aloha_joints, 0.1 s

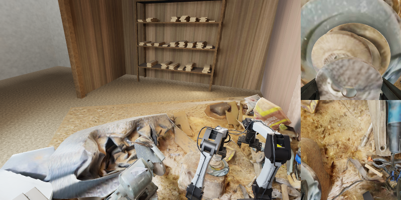R joints -9 89 77 -67 10 26, 306 -272 182, 17 -20 -97, -59 -81 6, 97. L joints -39 119 96 -61 -1 -11, 329 -68 90, 8 -5 -100, -47 -89 1, 66. Camera -621 455 998, 91 -3 -41, -3 -100 0
[-0.675, 2.084, 1.676, -1.070, -0.013, -0.195, 0.67, -0.152, 1.547, 1.351, -1.172, 0.171, 0.449, 0.99]

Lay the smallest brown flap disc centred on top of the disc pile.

[-0.657, 2.102, 1.626, -0.992, -0.004, 0.061, 0.60, -0.152, 1.547, 1.351, -1.172, 0.171, 0.449, 1.00]
